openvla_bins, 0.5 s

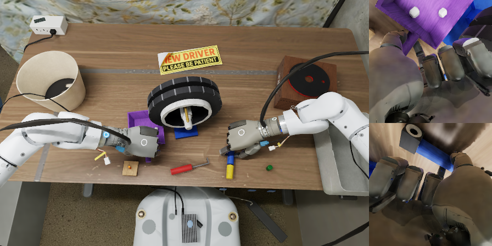R 166 113 835, -8 47 88, 98 21 -2, 18, tips -33 -159 232, -32 -188 233, -9 -152 134, 12 -153 130, 32 -156 123. L -127 94 809, -5 6 100, 99 -13 5, 15, tips -50 156 225, -51 182 227, -23 155 128, -2 156 126, 18 165 120. Camera 823, 0 -41 -91

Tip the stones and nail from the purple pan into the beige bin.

127 128 128 128 128 128 108 124 135 130 126 122 130 128 128 128 128 128 128 128 128 128 113 123 111 128 128 128 0 128 128 128 128 128 128 128 128 128 128 128 128 128 128 128
